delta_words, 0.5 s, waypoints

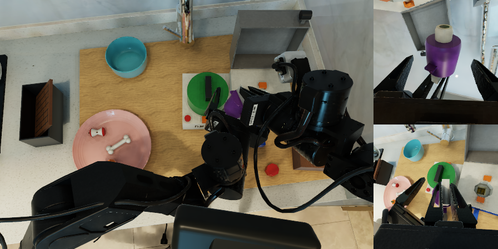R 117 477 212, -40 57 71, 91 33 25, 12. L 109 497 206, 24 25 94, -93 -23 29, 92. Camera 702, 0 95 30, 100 0 0

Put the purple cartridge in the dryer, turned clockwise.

R right 1 up 4 away 1 tipaway 1 tipleft 1 close 12 L up 1 open 1
